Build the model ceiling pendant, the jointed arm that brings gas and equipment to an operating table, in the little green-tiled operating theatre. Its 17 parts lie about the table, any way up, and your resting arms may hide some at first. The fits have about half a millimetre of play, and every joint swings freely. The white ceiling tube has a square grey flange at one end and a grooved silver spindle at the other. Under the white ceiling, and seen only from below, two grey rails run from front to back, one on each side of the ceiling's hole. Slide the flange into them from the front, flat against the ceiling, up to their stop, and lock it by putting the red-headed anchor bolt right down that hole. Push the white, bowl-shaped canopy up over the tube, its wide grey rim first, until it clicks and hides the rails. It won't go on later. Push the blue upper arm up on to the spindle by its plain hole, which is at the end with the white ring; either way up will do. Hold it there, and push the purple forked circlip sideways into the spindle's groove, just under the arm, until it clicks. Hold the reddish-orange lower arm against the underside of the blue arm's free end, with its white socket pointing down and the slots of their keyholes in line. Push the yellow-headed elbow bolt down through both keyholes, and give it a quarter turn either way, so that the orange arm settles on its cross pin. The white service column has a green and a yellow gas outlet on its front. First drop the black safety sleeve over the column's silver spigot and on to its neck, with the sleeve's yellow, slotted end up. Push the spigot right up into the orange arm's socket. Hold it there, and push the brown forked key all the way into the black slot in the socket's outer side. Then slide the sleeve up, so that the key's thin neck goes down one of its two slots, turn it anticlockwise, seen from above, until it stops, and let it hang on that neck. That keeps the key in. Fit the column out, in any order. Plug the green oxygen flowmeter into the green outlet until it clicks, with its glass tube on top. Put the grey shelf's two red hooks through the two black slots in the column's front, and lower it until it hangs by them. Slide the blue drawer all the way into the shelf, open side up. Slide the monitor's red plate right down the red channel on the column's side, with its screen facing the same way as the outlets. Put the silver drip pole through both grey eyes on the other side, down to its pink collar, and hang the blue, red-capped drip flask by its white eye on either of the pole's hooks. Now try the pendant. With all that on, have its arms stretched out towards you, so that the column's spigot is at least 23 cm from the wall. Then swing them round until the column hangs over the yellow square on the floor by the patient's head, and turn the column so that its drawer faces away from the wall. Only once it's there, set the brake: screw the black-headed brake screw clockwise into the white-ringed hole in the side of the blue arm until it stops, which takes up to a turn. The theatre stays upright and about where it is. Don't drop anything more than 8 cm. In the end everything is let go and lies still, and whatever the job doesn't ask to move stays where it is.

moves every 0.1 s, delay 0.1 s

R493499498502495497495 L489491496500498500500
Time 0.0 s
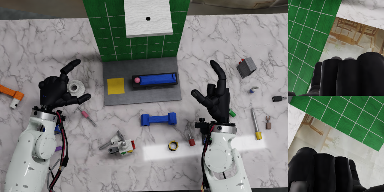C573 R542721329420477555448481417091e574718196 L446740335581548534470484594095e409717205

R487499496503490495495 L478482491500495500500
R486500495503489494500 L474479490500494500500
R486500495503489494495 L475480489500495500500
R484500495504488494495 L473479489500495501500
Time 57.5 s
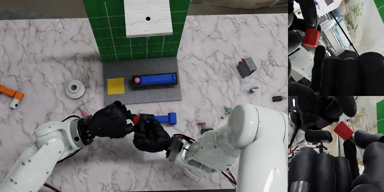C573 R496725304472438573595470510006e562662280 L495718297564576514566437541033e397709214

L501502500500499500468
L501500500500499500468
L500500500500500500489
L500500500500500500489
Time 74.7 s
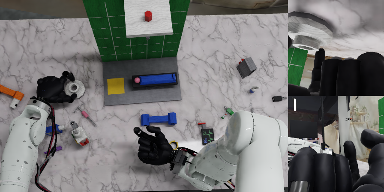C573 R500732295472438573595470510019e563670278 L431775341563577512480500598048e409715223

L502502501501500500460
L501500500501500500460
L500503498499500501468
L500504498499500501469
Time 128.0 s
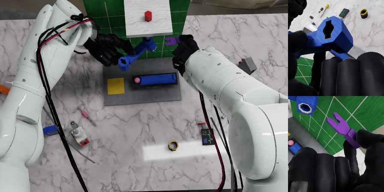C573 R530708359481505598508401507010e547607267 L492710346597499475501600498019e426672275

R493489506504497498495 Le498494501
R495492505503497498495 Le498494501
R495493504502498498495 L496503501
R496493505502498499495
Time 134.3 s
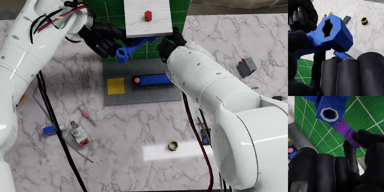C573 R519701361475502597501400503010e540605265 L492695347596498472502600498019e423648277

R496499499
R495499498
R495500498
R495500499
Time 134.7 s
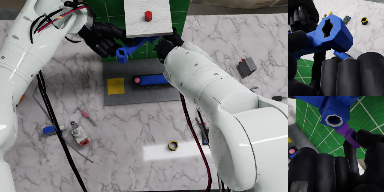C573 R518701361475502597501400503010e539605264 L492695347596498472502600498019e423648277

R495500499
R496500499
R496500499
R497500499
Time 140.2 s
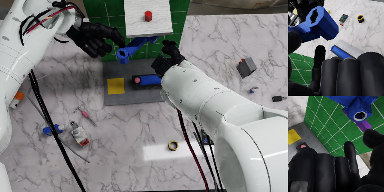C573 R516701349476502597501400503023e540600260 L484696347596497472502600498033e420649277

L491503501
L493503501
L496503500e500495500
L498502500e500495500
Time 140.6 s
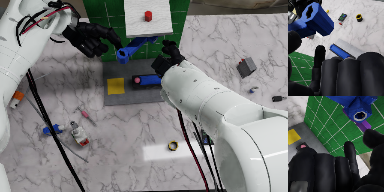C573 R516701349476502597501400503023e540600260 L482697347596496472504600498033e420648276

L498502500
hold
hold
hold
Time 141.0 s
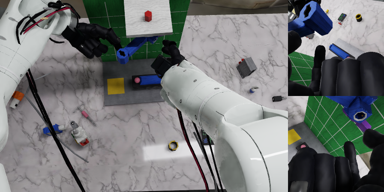C573 R516701349476502597501400503023e540600260 L481697347596497472502600498033e420648276

hold
R510509493499498496500 L500500499500497500465
R520518487498497491500 L501500497500495500465
R527524483497497488500 L502499494500495499492
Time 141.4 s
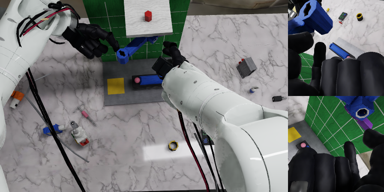C573 R520704347474504596495400503023e540600260 L481698347597498476502600498000e417647276

R517516488498498492500 L502499496500497499500
R518515488498498492500 L503499495500495500500
R522518486498497490500 L504500494500492500500
R528523482497497488500e499506506 L504499490500492499500e477493489
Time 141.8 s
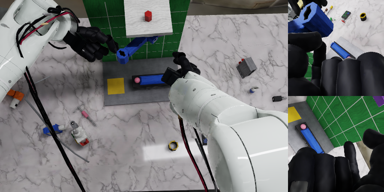C573 R528710342471510595482402505023e538601260 L482697346599498484502600499000e411647273

R518516488498499492500e504504505 L503500492500495500500e488490493
R519515487498499493500 L501502493500494502500
R522518484497497490500 L504501492500490501500
R528522480496497487500 L506500488500488500500
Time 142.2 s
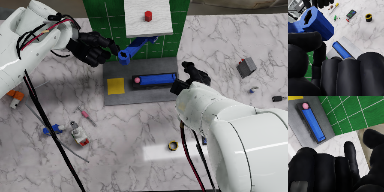C573 R536717337469516594470405506023e537603262 L484697344600498496502600499000e404645269

R518514488498498492500 L505500490499494500500e490490493
R518514487498498492500e504506506 L504501490499494500500e494484494
R523517485498497490500e504508508 L503502493500490502500
R528522479496498488500 L505502489500489502500
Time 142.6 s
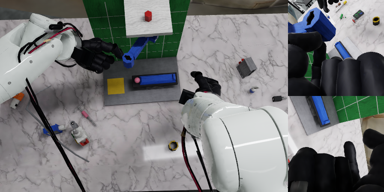C573 R543723331467522592457410506023e535606264 L486697341600497509503600499000e399643266

R529521479496497487500 L507501489500489501500
R528520480497497487500 L508500489500489500500
R529520480497497487500e497516511 L508500489500489500500e496488494
R528521479496497487505e498518511 L508501489500489501500e498488496
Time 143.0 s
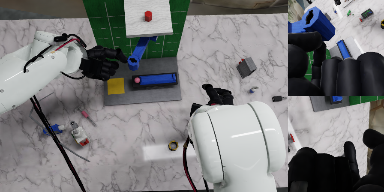C573 R554730324467531589441419506023e533612268 L489697339596496527505600500000e396641263

R529520479497497488505 L508501490500489502500
R527520480497497488500 L509501490499489501500
R528520479496497487500 L509501491499489501500
R528520479496496487500 L510501491500489501500
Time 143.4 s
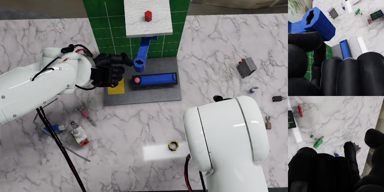C573 R565738317469540586428431506027e530620272 L492697337590497543503600500000e396638263

R528519480497497487500 L511501491500489501500
R528519480497497487500 L511501491499490501500
R527520480497496487500 L511500492499491501500
R526519481497496487500 L510500493500492501500
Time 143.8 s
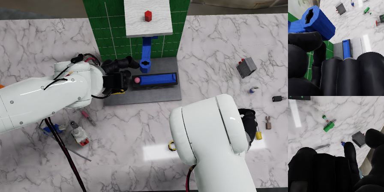C573 R575745310472547584417444504027e527632275 L495697335582497558503600501000e398638264

R525520481496496487500 L504500494500499500514
R526520482497496487500 L497501496499506500510
R525518483497497488500 L492501500499508501507
R524519482497496487500 L490502502499508501509
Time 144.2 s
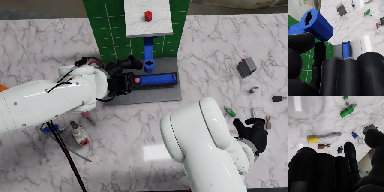C573 R585752302477555580408460502027e524647277 L496697334584497554503600501007e398637264

R524520483497496486500e489547495 L491501502500508501510
R523521483497496488500e490545493 L491501502500507501506
R522520484497496488500 L494501500499503500500
R523520484497496487500 L496501500
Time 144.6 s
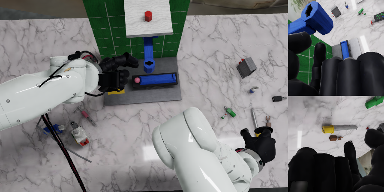C573 R595760296483561577403476498027e522663275 L494697336589497546503600501014e397638263

R519519486498496488500 L499502498
R511512492499497493500 L499502498
R509510494498497495500 L499502498
R510509495499498494500 L499502498
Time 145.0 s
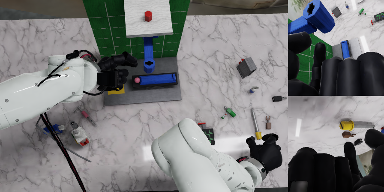C573 R600765292487565575401488494027e522675272 L493697336589497546503600501014e396638263

R510510493499498494500e497522489 L499502498
R508509494499499495500e496519490 L500501498
R506507496499498496500
R505505498499499497500
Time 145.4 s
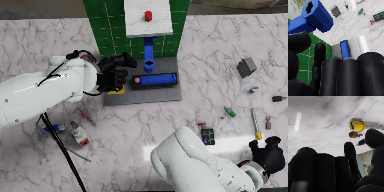C573 R604769290491566574400495492027e521681269 L493697335589497546503600500014e396638263

R505505498499499497500
R505505498500499497500
R505505496500499497500
R504503497
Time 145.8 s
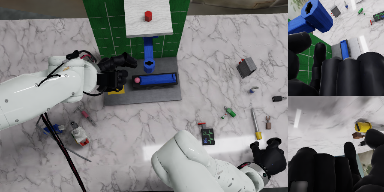C573 R606771288492567574400498491027e522684267 L493697335589497546503600500014e396638263

R502501500
hold
Re496502497
Re496502497
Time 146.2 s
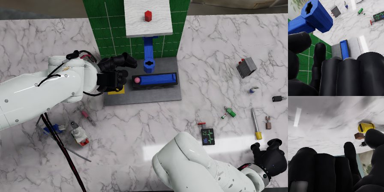C573 R606771288492567574400499491027e522686267 L493697335589497546503600500014e396638263

hold
hold
hold
L487508499501502505500
L474515498502503511500
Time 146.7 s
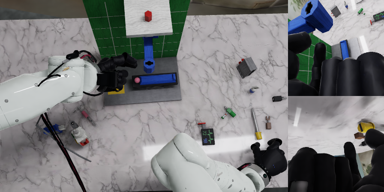C573 R606771288492567574400499490027e522686266 L492698335589499545501600500014e396638262

L467519499502502513500
L480510499501501507500
L479511499501502507506
L473514498502503510506
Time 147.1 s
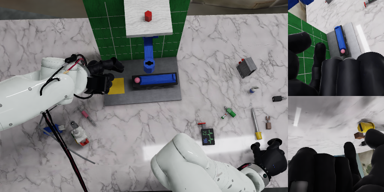C573 R606771288492567574400499490027e521686266 L482704334590511542487599502017e393637260

L467518498502502512500
L480511499501501508500
L480511499501502508505
L474514499502503510505
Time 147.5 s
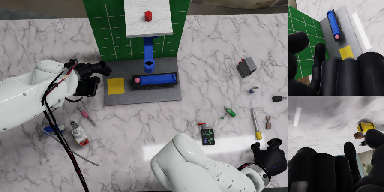C573 R606771288492567574400499490027e521686266 L472710333589522539474596505020e391637257

L467519498502502512500
L479512498501501507500
L480511498501502508500
L474514498502503511500
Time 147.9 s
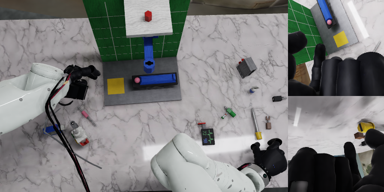C573 R606771288492567574400499490027e521686266 L462716332587533537461592508022e389637256

L467518498501503512500
L479512498500501507500
L480511499501501507506
L474515499502502510506
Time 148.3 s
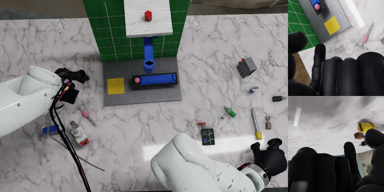C573 R606771288492567574400499490027e521686266 L453721331583544535450586510024e387638254

L467519497502503512500
L479512498501502508500
L480513497500501508500
L474515498501502510500
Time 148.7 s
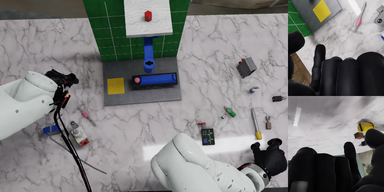C573 R606771288492567574400499490027e521686266 L443727330577554533439578513027e386638253

L468520497502503512500
L479514497501502507500e502495500
L479514496500501507506e503494502
L473514499501503511506
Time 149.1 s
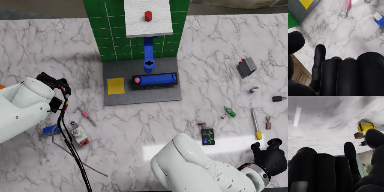C573 R606771288492567574400499490027e521686266 L433733329571563532430570517029e386638252

L467518498502503513500
L479512498501501508500
L479514497500501507500
L473516499502503510500
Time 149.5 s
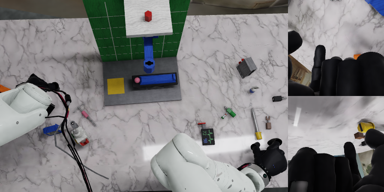C573 R606771288492567574400499490027e521686266 L423738328563572531422559520031e386638253

L466520497502503513500
L479513497500501508500
L480513497500501507500
L474516499502503510500
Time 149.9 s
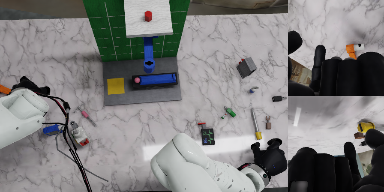C573 R606771288492567574400499490027e521686266 L414744327554579530416548524031e386640254

L466521496502503512500e505504507
L479514496500501508500e505501506
L479513498500502509505
L473515499502503511505
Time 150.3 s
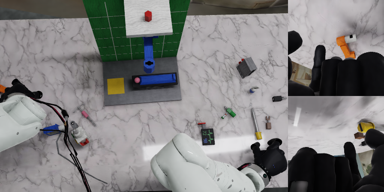C573 R606771288492567574400499490027e521686266 L404750326543585530411536528033e387642255

L466520496502503512500
L479514496500501507500
L479514497500501508500
L473515499502503511500
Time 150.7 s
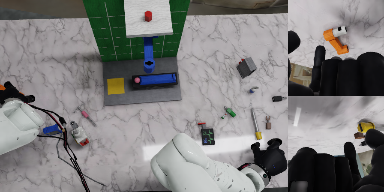C573 R606771288492567574400499490027e521686266 L394755325533589530408523530035e388646257

L469519497501503512500
L479514497500502508500
L484511499501502506500
L484510499501502506500
